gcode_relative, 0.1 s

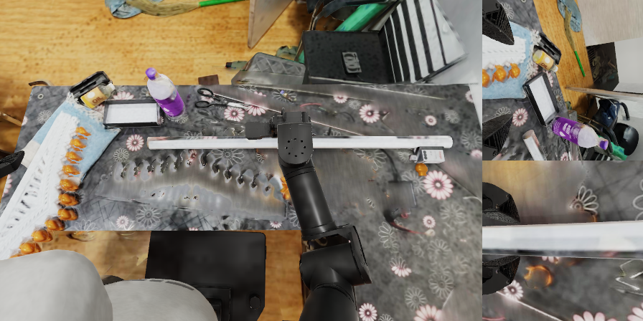R 495 -320 25, 16 -16 -98, 99 5 15, 46. L 382 437 254, 75 -34 -57, -40 -92 1, 92. Camera 194 -162 854, 26 1 -96, 4 -100 0

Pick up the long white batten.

T1 G91 G1 X-4.5 Y3.0 Z-0.2 A-0.2 B0.2 C-0.9 S0.3
